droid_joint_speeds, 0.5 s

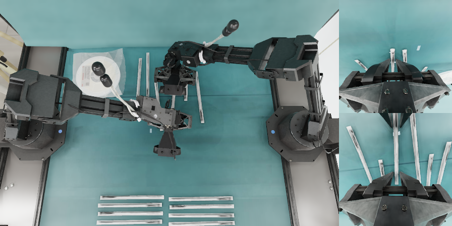R joints -28 37 -7 12 65 -118, 184 -30 13, -21 2 -98, 8 100 0, 18. L joints 0 35 -3 14 57 88, 51 -18 13, 21 -1 -98, 7 100 0, 18. Camera -156 -16 796, 29 1 -96, 1 -100 -1

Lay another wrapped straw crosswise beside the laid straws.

[0.00, -0.08, -0.05, -0.01, 0.13, 0.03, 0.92, -0.01, -0.09, -0.04, -0.02, 0.13, 0.03, 0.92]
